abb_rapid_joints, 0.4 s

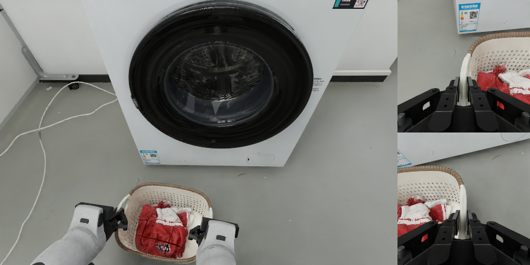R joints 20 64 -6 -54 -9 156 -8, 891 6 170, 64 6 -77, -12 -98 -17, 11. L joints 8 65 -8 -53 -8 160 -24, 932 298 172, 68 -9 -73, -13 -99 0, 11. Camera 659 21 934, 62 3 -79, 3 -100 -2
T_ROB_R: MoveAbsJ [20.3,63.8,-6.1,-53.8,-8.8,156.4,-8.3], vmax, fine, tool0;
T_ROB_R: g_MoveTo 10.8;
T_ROB_L: MoveAbsJ [7.8,65.1,-8.1,-53.4,-7.5,160.3,-24.3], vmax, fine, tool0;
T_ROB_L: g_MoveTo 10.9;

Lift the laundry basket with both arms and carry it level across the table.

T_ROB_R: MoveAbsJ [20.7,58.1,-6.2,-59.7,-9.3,156.2,-8.1], vmax, fine, tool0;
T_ROB_R: g_MoveTo 55.3;
T_ROB_L: MoveAbsJ [8.3,58.8,-8.1,-60.5,-7.6,160.6,-24.7], vmax, fine, tool0;
T_ROB_L: g_MoveTo 55.3;
